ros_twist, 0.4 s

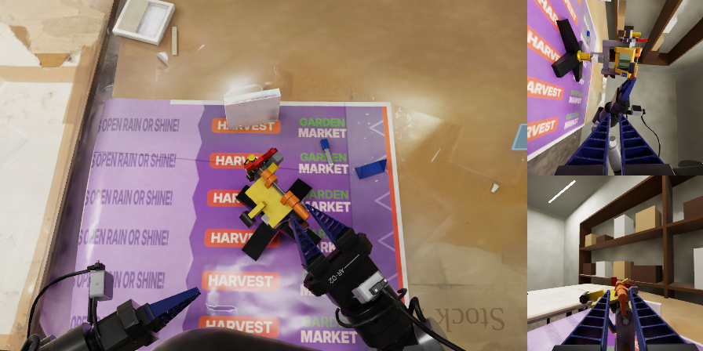R 333 -27 214, 53 73 43, 80 -60 3, 30. L 188 118 161, 72 -69 -7, 11 2 99, 15. Camera 153 -4 862, 34 7 -94, 21 -98 0

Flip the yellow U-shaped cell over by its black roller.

right_twist: {linear: {x: -0.033, y: -0.070, z: -0.042}, angular: {x: -0.14, y: -0.10, z: 0.09}}
right_gripper: {position: 0.070}
left_twist: {linear: {x: 0.017, y: -0.008, z: 0.063}, angular: {x: -0.06, y: -0.11, z: -0.42}}
left_gripper: {position: 0.032}
